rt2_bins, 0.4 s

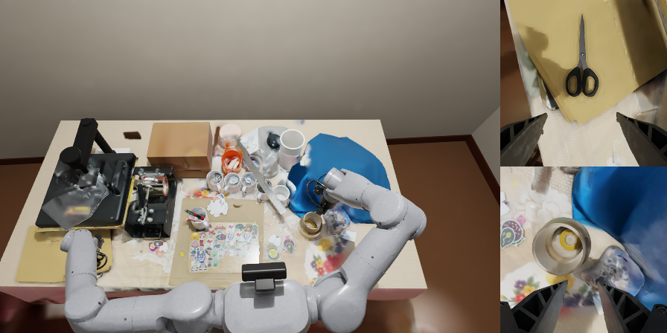R 401 -301 176, 0 0 -100, 71 -71 0, 30. L 272 687 116, 8 24 -97, 95 -31 0, 72. Camera -90 34 1391, 52 -2 -86, -5 -100 -1

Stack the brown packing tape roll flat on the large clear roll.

1 128 128 128 128 128 128 163 128 128 128 128 128 128 29
